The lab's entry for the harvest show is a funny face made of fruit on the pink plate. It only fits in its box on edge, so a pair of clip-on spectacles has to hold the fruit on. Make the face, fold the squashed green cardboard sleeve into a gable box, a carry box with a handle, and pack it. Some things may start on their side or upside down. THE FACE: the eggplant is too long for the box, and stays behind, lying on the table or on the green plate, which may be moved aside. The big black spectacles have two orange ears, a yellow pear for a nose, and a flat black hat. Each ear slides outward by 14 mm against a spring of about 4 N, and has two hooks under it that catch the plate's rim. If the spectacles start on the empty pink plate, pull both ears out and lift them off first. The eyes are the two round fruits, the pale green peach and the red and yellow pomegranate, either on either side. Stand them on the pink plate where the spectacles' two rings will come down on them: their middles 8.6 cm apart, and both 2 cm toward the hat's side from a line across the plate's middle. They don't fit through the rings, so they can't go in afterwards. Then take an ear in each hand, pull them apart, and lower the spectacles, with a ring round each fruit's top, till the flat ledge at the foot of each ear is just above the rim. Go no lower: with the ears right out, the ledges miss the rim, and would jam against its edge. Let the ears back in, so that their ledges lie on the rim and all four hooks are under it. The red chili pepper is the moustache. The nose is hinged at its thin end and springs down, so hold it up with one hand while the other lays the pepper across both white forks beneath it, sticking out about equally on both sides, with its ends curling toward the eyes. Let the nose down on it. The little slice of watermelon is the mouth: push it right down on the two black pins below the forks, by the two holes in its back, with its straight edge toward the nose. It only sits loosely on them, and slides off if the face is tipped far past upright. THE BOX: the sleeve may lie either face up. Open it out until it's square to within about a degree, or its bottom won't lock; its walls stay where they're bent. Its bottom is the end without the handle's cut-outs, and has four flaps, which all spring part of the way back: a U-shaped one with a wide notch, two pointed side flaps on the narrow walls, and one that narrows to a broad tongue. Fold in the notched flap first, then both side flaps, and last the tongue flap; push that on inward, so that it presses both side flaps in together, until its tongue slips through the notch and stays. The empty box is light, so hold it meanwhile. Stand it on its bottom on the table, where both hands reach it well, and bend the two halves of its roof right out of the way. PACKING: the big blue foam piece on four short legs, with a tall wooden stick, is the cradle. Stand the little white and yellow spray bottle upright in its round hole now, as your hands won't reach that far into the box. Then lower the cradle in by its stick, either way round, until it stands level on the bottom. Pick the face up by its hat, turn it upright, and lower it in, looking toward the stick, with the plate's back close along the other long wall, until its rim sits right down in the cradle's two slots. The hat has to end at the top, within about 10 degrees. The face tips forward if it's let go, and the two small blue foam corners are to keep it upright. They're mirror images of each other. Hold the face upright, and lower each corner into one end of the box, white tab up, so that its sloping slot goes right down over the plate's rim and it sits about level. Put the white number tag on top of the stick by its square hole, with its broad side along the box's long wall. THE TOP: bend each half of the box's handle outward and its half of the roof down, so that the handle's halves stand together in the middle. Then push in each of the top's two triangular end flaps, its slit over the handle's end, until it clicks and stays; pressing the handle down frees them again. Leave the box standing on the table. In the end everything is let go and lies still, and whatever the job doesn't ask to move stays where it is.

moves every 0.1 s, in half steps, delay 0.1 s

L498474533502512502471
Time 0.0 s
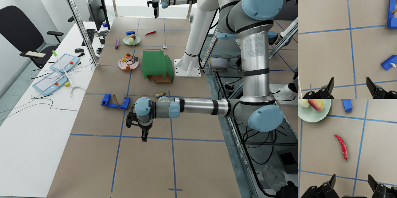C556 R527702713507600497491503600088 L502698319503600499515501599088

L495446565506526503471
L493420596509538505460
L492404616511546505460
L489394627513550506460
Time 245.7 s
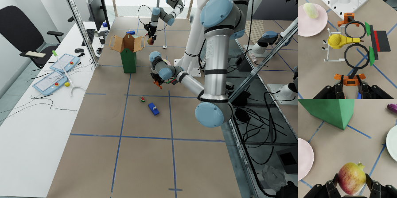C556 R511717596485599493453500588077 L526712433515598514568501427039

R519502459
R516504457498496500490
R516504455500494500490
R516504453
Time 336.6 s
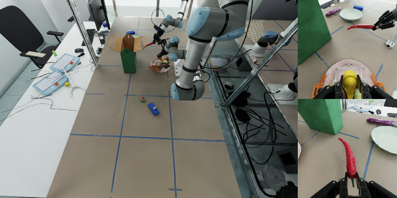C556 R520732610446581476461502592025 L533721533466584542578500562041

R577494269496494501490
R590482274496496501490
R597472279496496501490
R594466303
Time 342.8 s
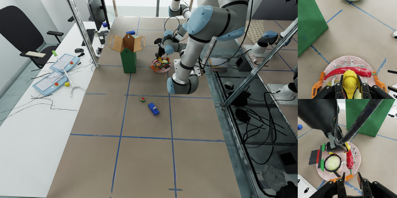C556 R553723551446579473457501590037 L532726534482596521579501562040

L497528506452500462490
L497526505455500464490
L499518504466500472490
L499510504477500481490
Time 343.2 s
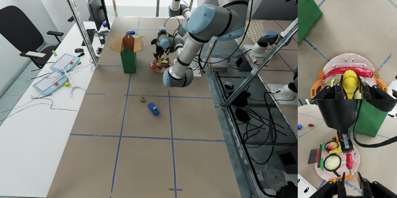C556 R553723551445579473457501590037 L531730535499600500579501562040

L500504502488500489517
L500502502495500495517
L500500502498500498517
L500498502500500498517
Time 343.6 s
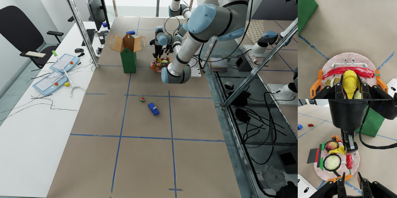C556 R553723551445579473457501590037 L531731535504600495579500562041

L500498502500500500516
hold
hold
hold
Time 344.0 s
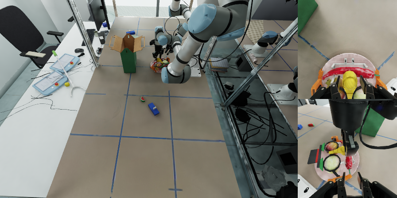C556 R553723551445579473457501590037 L531731535504600494579501562057

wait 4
L501486504
L501476504
L499468504
L498464502
L496462503
L496464501
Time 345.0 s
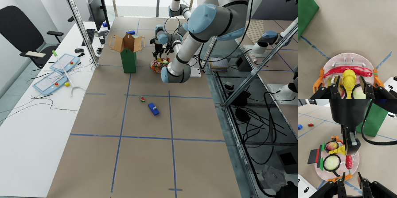C556 R553724551445579473457501590037 L531728535504600494579501562057

L496470501
L496472501
L498474500
L498476500
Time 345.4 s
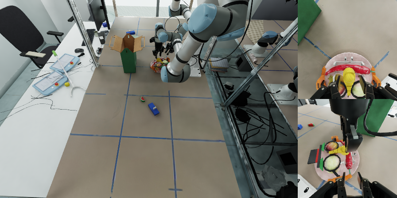C556 R553724551445579473457501590037 L531724536504600494579501562057

L498478500
L498480500
L498480500
L498482500
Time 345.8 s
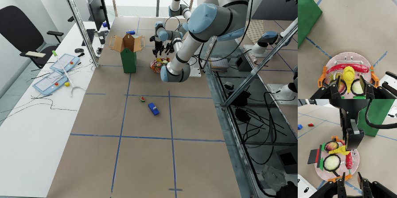C556 R553724551445579473457501590037 L531721536504600494579501562057

L498484500
L498486500
L496486501
L496488501
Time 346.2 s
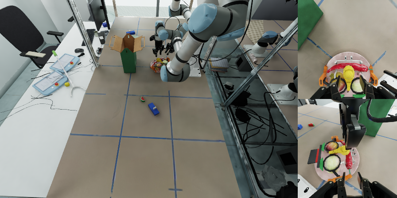C556 R553724551445579473457501590037 L531719536504600494579501562057

L498488500
L498490500
L498490500
L498490500
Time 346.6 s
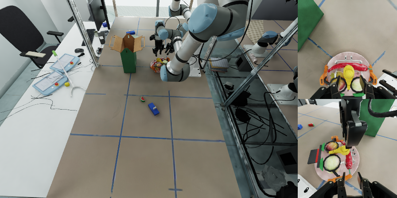C556 R553724551445579473457501590037 L531718536504600494579501562057

L498490500
L498490500
L498490500
L498490500
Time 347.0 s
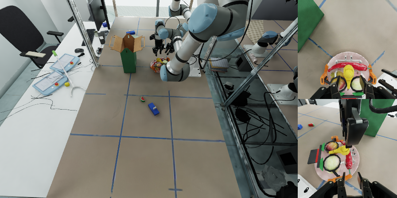C556 R553724551445579473457501590037 L531717536504600494579501562057

L498490500
L498492500
L498494500
L498496500
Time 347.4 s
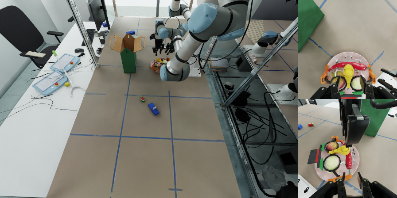C556 R553724551445579473457501590037 L531716536504600494579501562057

hold
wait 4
R479472525506490499500
R461444552514482496500
R442420577520472495500
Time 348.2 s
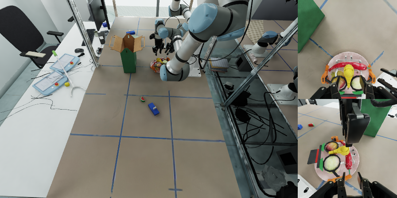C556 R552723552446579473456501590037 L531716536504600494579500562057

R430402594523468493500
R425394603525464493500
R424388607527462492500
R424386609527462492500
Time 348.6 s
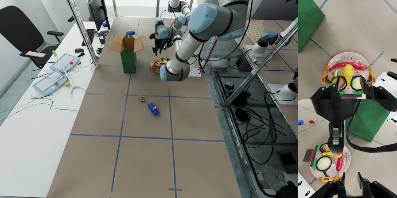C556 R544712562451583474445494583037 L531716536504600494579500562057

R422386610529462492500
R422386610529462492500
R422386612529462492500
R422386612527462492500
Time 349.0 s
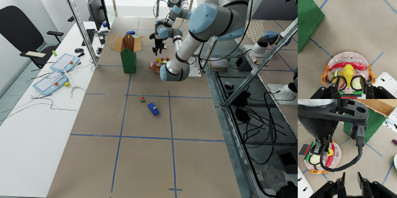C556 R534699575458588477432486572037 L531716536504600494579500562057

R422386612527462492500
R422384612527462492500
R422384610527462492500
R422384610527462492500
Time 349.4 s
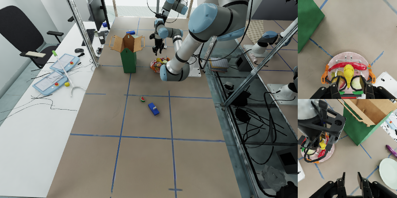C556 R524685588464591482421481559037 L531716536504600494579500562057

R424384609527462492500
R443410583521470493500
R463438556514480496500
R480464531508488497500
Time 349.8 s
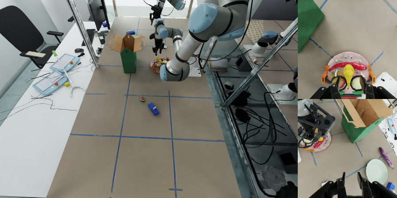C556 R515672601469594487413477544037 L531716536504600494579500562057

R490482514504494497500
R497492505
R498496502
hold
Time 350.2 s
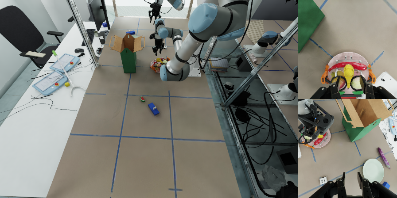C556 R513669604470595488411477540037 L531716536504600494579500562057

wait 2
R494504501
R481518507504496499500
R457536514508490499500
R431558526512484498500
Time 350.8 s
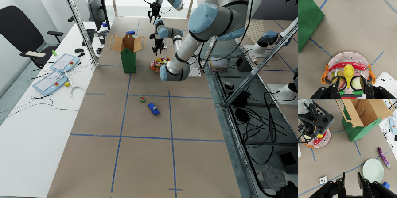C556 R513670604471595489411477539037 L531716536504600494579500562057

R401580540518478498500
R373602560524474495500
R350618581525468493500
R331630606529464488500
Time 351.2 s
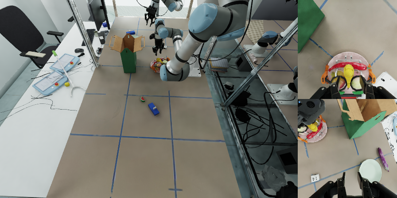C556 R502678608473596493408476530037 L531716536504600494579500562057

R316638632528460486500
R358606610521470489500
R352606631520468487500
R351606652518466485500
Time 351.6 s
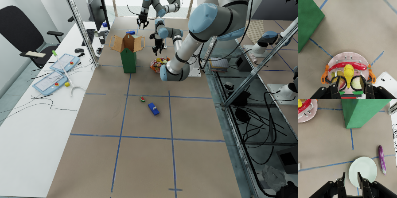C556 R482694622478598501403478514037 L531716536504600494579500562057

R341612683518462481500
R374586653514470484500
R376584672512468484500
R382580688510468483500
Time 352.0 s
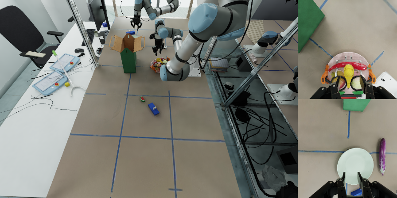C556 R464706641484599505401484499037 L531716536504600494579500562057

R386580712508464483500
R413562671506472485500
R422558678504472485500
R434552681500472486500
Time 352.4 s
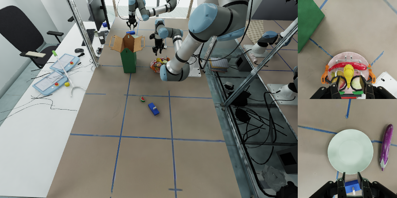C556 R450716665491599507402492484037 L531716536504600494579500562057

R441548686498472486500
R451542684498474486500
R462536667496476488500
R473526639497480490500
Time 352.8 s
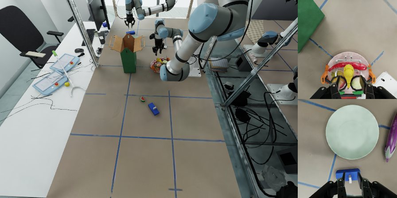C556 R444722685495600507403497474037 L531716536504600494579500562057

R482518601497486494500
R489512564497490496500
R495506537498494498500
R497502519
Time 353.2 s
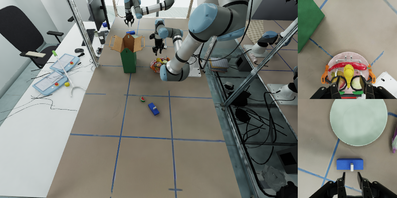C556 R441724699498600505405500468037 L531716536504600494579500562057

R499500508
hold
hold
hold
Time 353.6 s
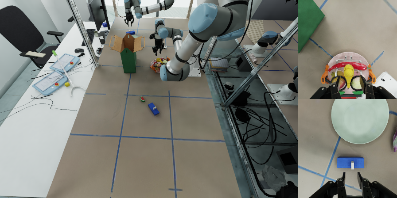C556 R441724700499600505406500467037 L531716536504600494579500562057

hold
L491472467500514500505
L481444434498528502505
L473416405498540502509
L466398384499548504509
L463390374499554504510
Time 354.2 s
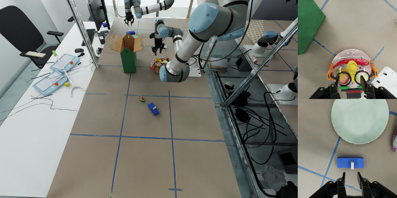C556 R441724700498600505406500467037 L529710530503600494584501554061

L462386368499556504508
L461384366499558504510
L463384364499558504509
L463382364499558504510
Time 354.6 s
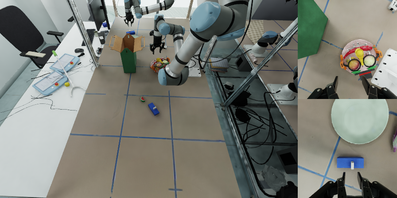C556 R441724700498600505406500467037 L524697515499600493594503533070

L463382364499558504509
L472410397498544502506
L482438430498530502500
L490466459498518502500
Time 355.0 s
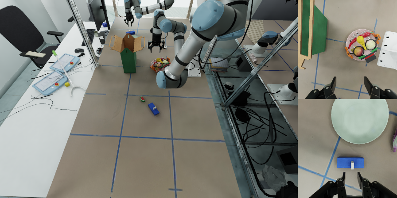C556 R441724700498600505406500467037 L520684499496600493599505511078

L495482480500508500500
L497492490
L497496494
hold
